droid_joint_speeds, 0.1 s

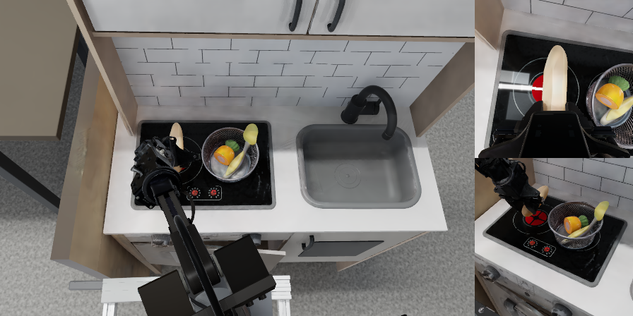R joints 23 -4 43 -27 32 38, 278 71 125, 40 -10 -91, 7 -99 14, 28. Camera -2 0 774, 40 -6 -92, -5 -100 4

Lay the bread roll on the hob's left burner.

[0.05, 0.25, 0.11, -0.55, -0.29, 0.64, 0.81]
